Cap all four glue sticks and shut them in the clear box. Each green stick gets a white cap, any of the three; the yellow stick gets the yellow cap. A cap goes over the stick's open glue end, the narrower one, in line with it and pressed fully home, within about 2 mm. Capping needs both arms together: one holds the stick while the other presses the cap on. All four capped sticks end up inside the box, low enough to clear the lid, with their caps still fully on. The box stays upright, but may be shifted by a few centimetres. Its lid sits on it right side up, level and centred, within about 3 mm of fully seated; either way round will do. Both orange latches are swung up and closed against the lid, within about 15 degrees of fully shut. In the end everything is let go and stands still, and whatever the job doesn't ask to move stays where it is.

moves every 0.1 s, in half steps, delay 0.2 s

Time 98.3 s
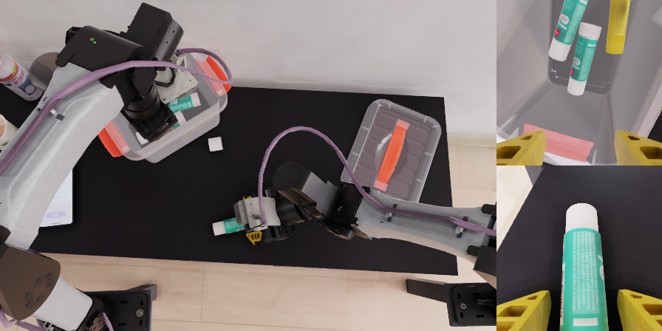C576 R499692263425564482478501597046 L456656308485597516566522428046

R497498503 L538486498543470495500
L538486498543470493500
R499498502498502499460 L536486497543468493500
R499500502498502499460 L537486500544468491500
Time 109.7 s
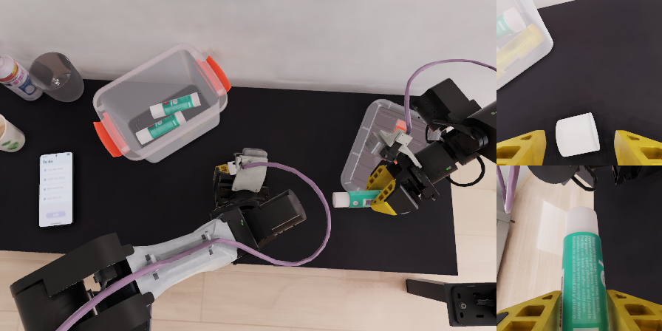C576 R553657269424544452498572569029 L495686292488563577597525495046

L506482485463548515500
L506482485463550513500
L507478488466552512500
L511474489467552508500
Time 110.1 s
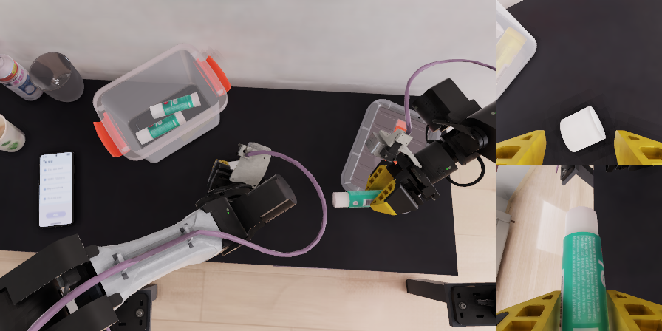C576 R553657269424544452498572569029 L494685292496574567591530472046

L511470489470554504500
L511470489470554502500
L509472488471556500500
L511472490471556499500
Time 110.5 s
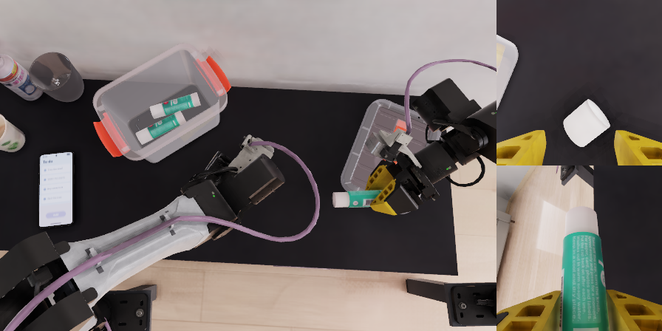C576 R553657269424544452498572569029 L493684292504584554580529448046

L509472490474558497500
L509470488474558495500
L509470488475560493500
L511470489477560492500
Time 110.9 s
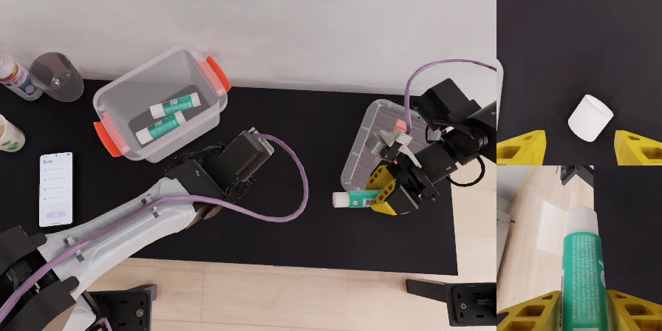C576 R553657269424544452498572569029 L492683292513591540565523427046

L509472488478560490500
L508480486478558490500
L509488484476556489500
L509496482478550490500
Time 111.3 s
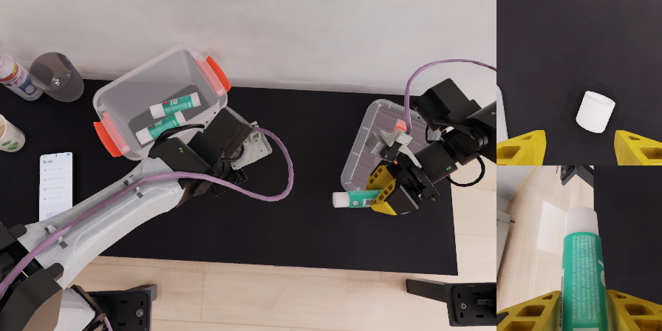C576 R553657269424544452498572569029 L491680294522594527545515412046

L508500479480546490500
L510502480484536490500
L511502482486528490500
L514502485488520491500
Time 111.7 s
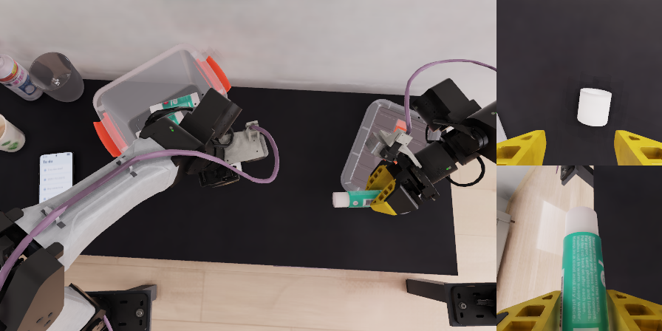C576 R553657269424544452498572569029 L490681294528595514525507404046

L514496487490512491500
L513492489492508492500
L513488491494504492500
L511488490494504492500
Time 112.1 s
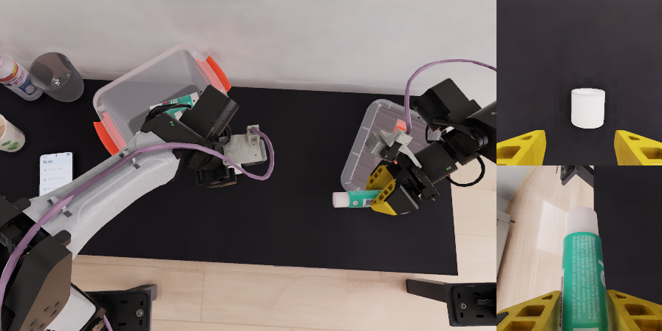C576 R553657269424544452498572569029 L490683293530595509517504402046

L510488492494502492500
L511488490494502492500
L510488492494502492500
L510488492494502492500
L510488492494502492500
L511488490494502492500
L511488490494502492500
L510490492495502495500
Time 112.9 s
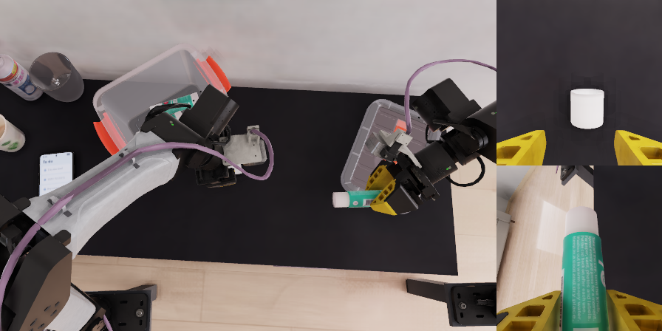C576 R553657269424544452498572569029 L490683293530595508516503401046

L508490494495502495500
L508490494495502495500
L508490494495502495500
L506492493
L507490496
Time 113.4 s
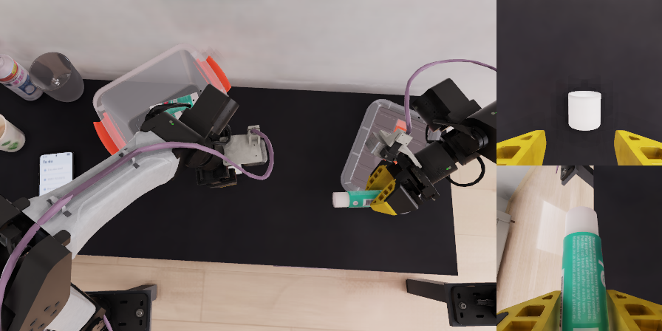C576 R553657269424544452498572569029 L491682293531595507516502401046

L505492495
L505492495
L505492495
L506492493
L506492493
L505494495
L505494495
L505494497
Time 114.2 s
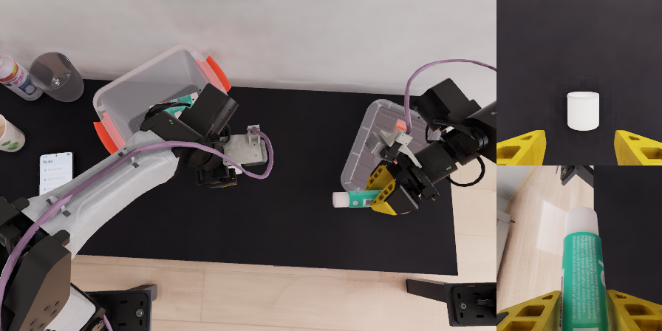C576 R553657269424544452498572569029 L491682293532595506515502401046

L505494497
L502508492
L499522487496500499500
L502534486
L504546485
L510552484494502498500
L514552487
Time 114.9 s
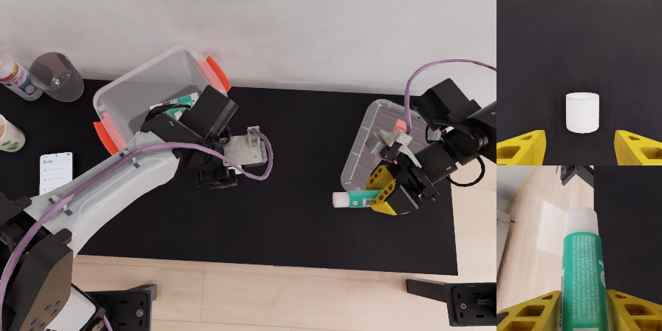C576 R553657269424544452498572569029 L491684292532594506515501401046

L515546490
L516540488
L516532488497498495500
L514528487
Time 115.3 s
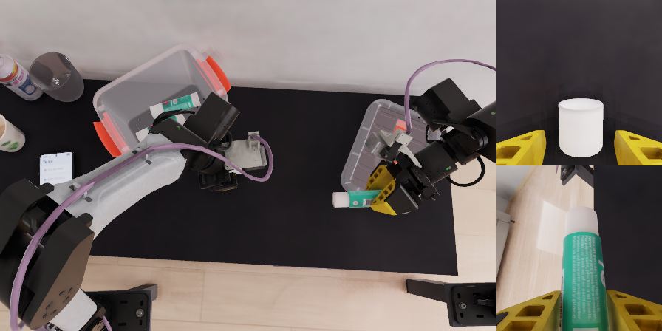C576 R553657269424544452498572569029 L491691292531595505515500401046

L511520489
L510514486
L507514483494498498460
L505514483494500498460
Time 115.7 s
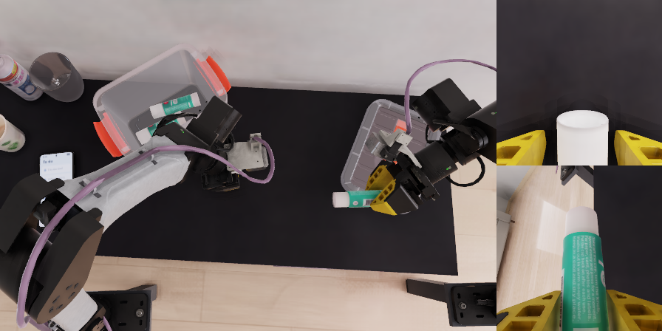C576 R553657269424544452498572569029 L492694293533594506516501401046

L503514482494500500474
L503514482494500500474
L503514482494500500474
L499488489496500499490
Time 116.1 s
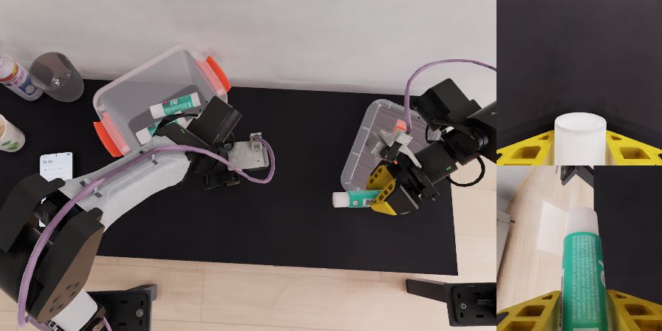C576 R553657269424544452498572569029 L492694293533594506516501401027

L495462497498502499490
R486500507 L499436489508506500490
R472500513 L504410485519512499490
R454500523 L524398473528514497490
R440498531 L539402461527514499490
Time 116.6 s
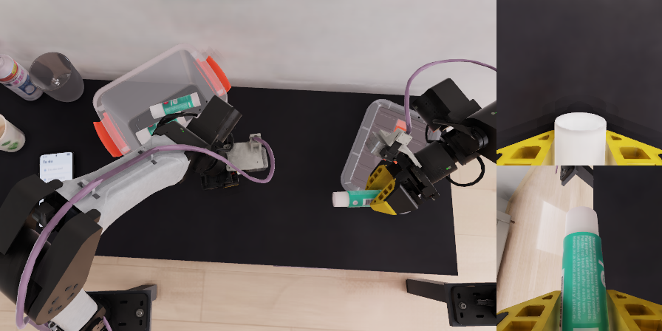C576 R553657270424544452499572569029 L492691292532595505515501401027

R432502536 L543424447522512502490
R425504540 L529434448517506505490
R418506542500502500490 L518428455517500505490
R414506543 L512420464518498503490
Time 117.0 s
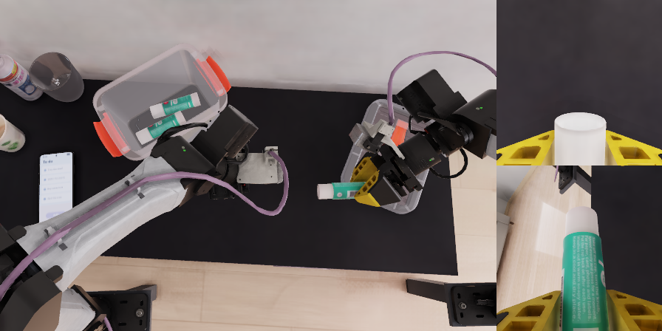C576 R545656273424544452498572570029 L499678286535593514505513401027

R414506543 L480420489516498500490
R418506542 L458426511515496500490
R425508540 L442436524515498500490
R449510528 L455452521512498501490
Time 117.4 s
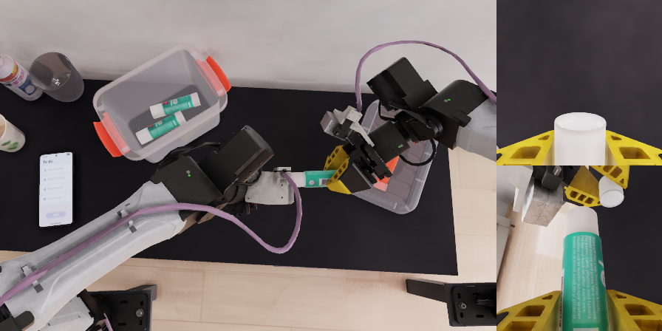C576 R533656279424543452498572569029 L501670280534592519501519402027

R457512522501504498490 L464460517510502501490
R460514518 L469466515508504500490
R456514519 L468462518508502500490
R457514520 L473458516509502496490
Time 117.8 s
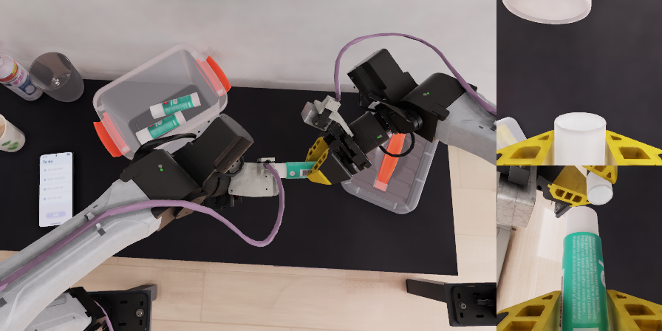C576 R526655282423543452498573568029 L494665283532592522502522403027

R464514517 L482456512507504496490
R469514516 L495460509508504494490
R469514516505502497490 L506462508506502493490
R467516514505502497490 L513464506506502493490
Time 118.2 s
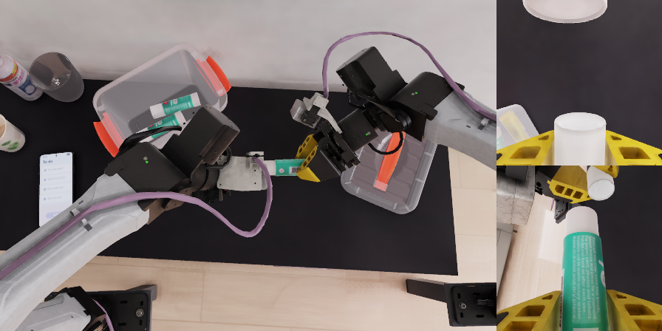C576 R521655283423542452498574567029 L490664285531592523502523403027

R467516514507502498490 L517466507505502495490
R472518513507502498490 L515472504505502495490
R477518515507502498490 L512480503
R481518516507502498490 L506488500
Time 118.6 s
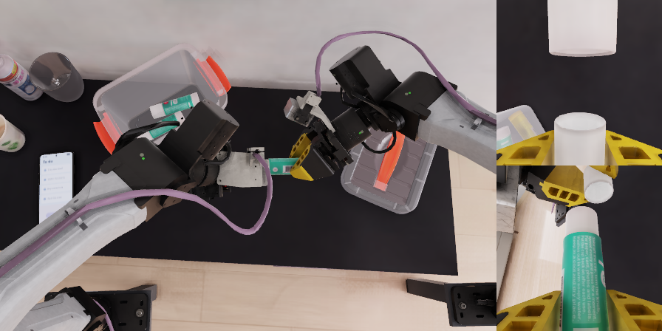C576 R519655283423542452498574567029 L491661287532592524502525403027

R484518514507502498490 L506488500
R484518514507502498490 L506488500
R484518514507502498490 L506488500
R486518515507502498490 L506488500
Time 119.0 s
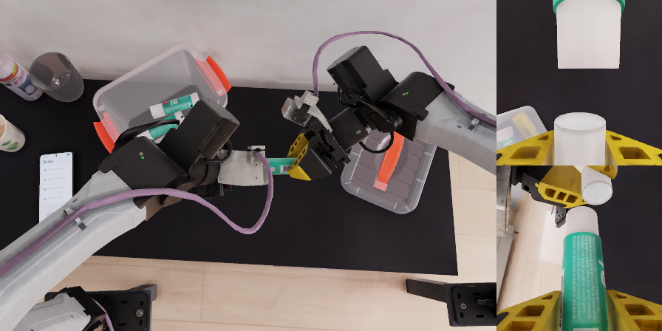C576 R518655283423541452498574567029 L491660287532591525502526403027

R486518513509500498490 L506488500
R486518513509500498490 L506488500
R486518513509500498490 L504490501
R486518513507500498490 L502494501
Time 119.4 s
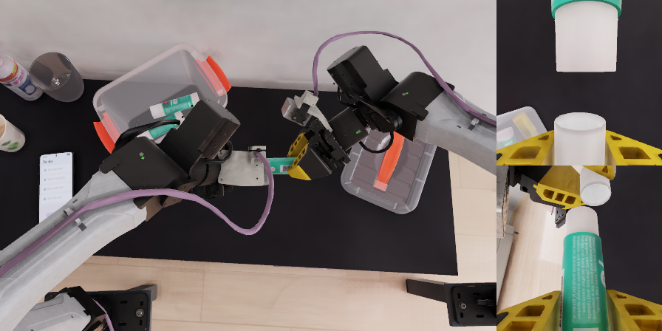C576 R518655283423541452498575567029 L492660287533591525502526403027

R486518513507500498490 L500496500
R489518510507500498490 L500496500
R492514506507500498490 L500496500
R493512504507500498490 L499496502
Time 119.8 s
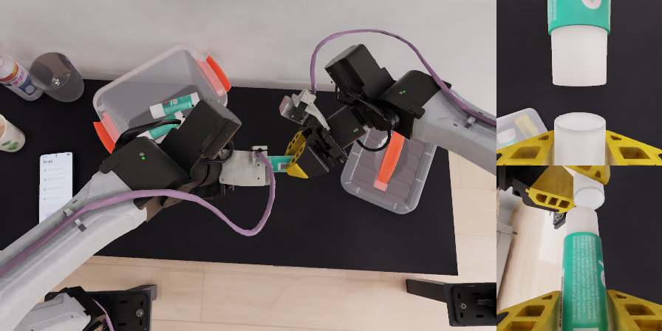C576 R517655284423542452498574567029 L492659287533591525501526403027

R493512504506500500490 L499496502
R493510504 L499496502
R493510504
R493510504
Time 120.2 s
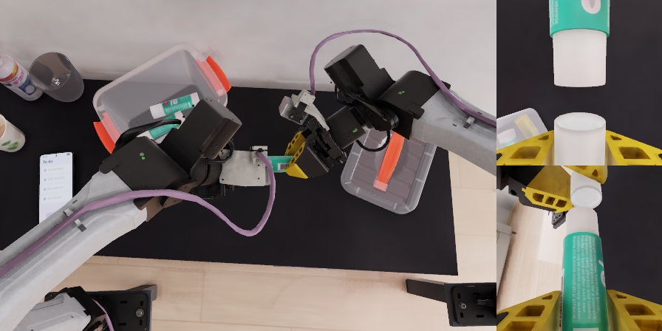C576 R517656284423542452499574568029 L492659287533591525501526403027

R493510504
R493510504
R493510504
R493510504
R495510505
R497510503
R497508503
R499506504
R499504502
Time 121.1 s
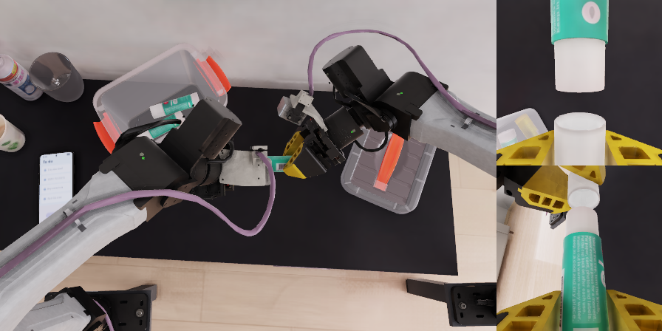C576 R516656285423543453499573569029 L492659287533591525501526404027

R499504502
R499500502500502500490 L505496505503502497490
R499498502 L510492509507504496490
R497496503498504501490 L515490514510508494490
R495496505496504501490 L520486518512508493490
R495494505496506501490 L520486520512508493490
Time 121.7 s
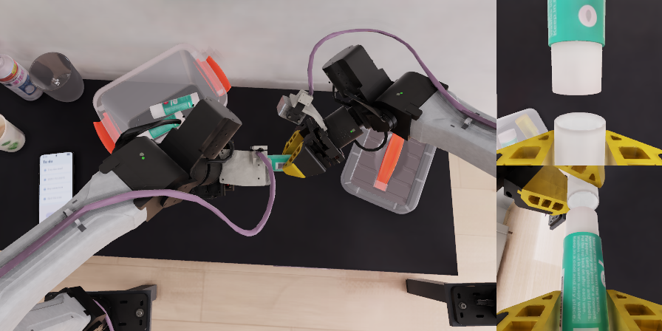C576 R516656285423543454499572569029 L492659287533591525501527404027

R495494505496506499490 L520486520512508493490
R497496503496504499490 L516488517512506493490
R498498501 L515490514510506494490
R499496502496504499490 L513492512510506494490
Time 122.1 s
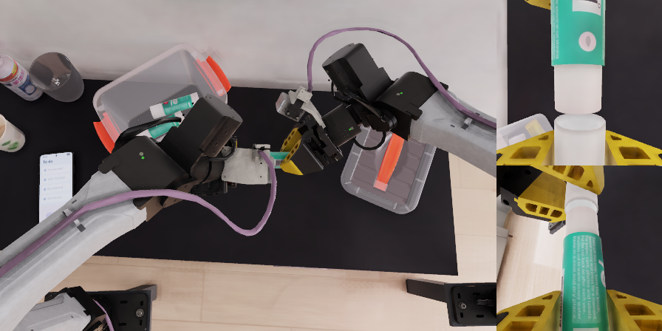C576 R515656286421542455499572569029 L494658289536589528499531405027

R497496503 L513492512508504494490
R497496503 L515492514510504494490
R497496503498504501490 L515492514510504494490
R493494502 L520490510508504494490
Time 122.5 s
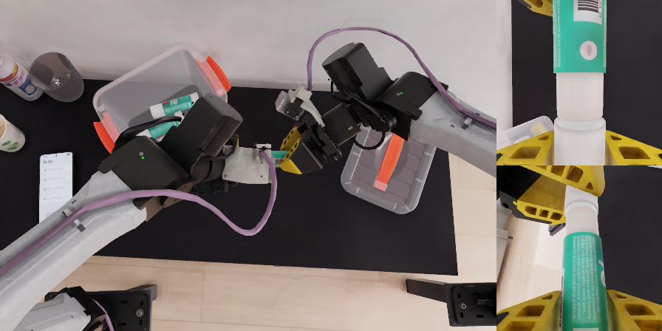C576 R514655286421542456500572569029 L494657290537588529498532405027

R488492499498502499490 L526490503503504495490
R485490496501500498490 L537486500505506491490
R481488495502500499490 L548480500505508489490
R476488496504498501490 L558478501506510485490
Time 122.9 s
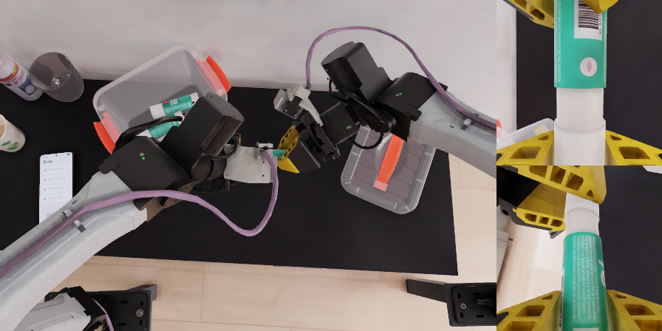C576 R513654287420541456500572569029 L495656290537588531498534406027

R473490493 L565476499507512481490
R475492493503496503490 L565478499506512479490
R475492493503496505490 L568474500506514477490
R473490493502496507490 L573472499509516473490
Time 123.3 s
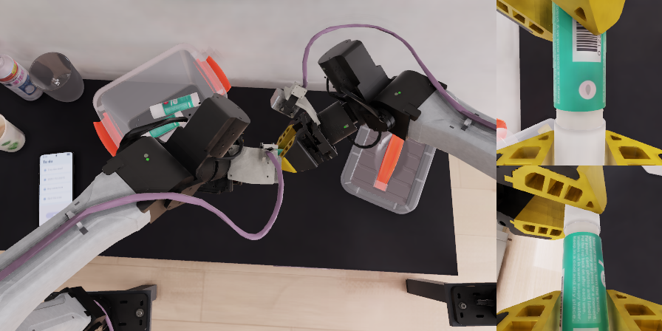C576 R512653287421542456501572569029 L496655290536588532497535406027

R473490493504496509490 L577468500512516472490
R473490491504494509490 L577468498512518472490
R471488492504494509490 L581466499512518470490
R471488492501494511490 L583464499515520469490
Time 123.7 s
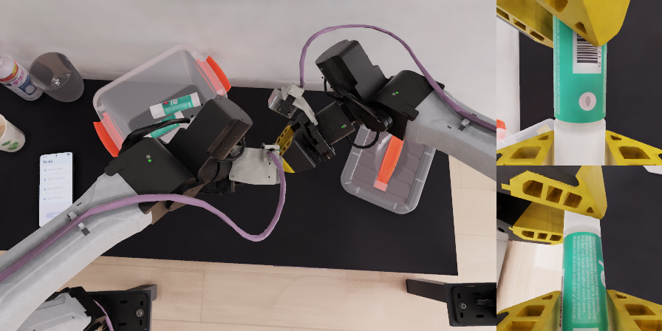C576 R511653286421543456501573568029 L497655290536587532498535407027

R472488490501494511490 L585462498515520467490
R472488490499494510490 L588462497517520467490
R472488490497494510490 L588462497519520466490
R472488490497494510490 L587460499519520466490
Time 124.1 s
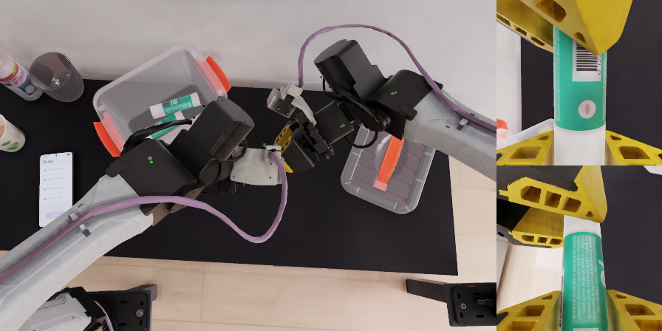C576 R511653287421542456501573568029 L497655290535587533498536407026

R473486491497494510490 L588460497519522466490
R474484489499494510490 L588456497518522463490
R474484489499496510490 L588456497518522463490
R474484489502496509490 L588456497516522465490
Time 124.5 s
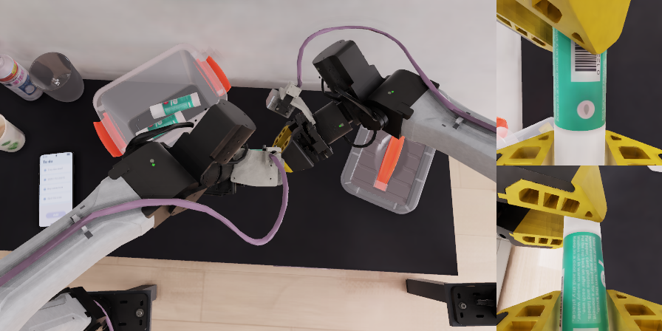C576 R511654287421541454500575566029 L497656290534587535498538407026

R474484489502496509490 L588456497516522465490
R473484491501496511490 L588456497516522465490
R473484491503496511490 L588456497516522465490
R473484491504496509490 L588456497516522465490
R474484489504496509490 L588456497516522465490
R483488493498498506490 L564470501513516475490
R492494498495500503490 L541484503511510482490
R499498502492502500519 L526492505509506488490
R505502503490502497519 L511502507508504494490
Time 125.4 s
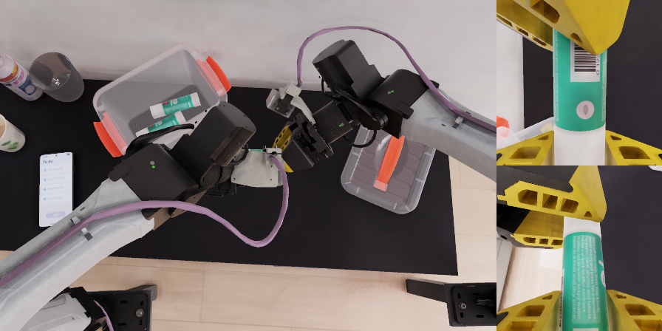C576 R511654287421541454501575566029 L497656290534587536498539408026

R503502503490502497517 L512502507507504496490
R504502501492502498500 L505506503
R517496507492502498500 L485506502501500498490
R529492514492502498500 L468506504
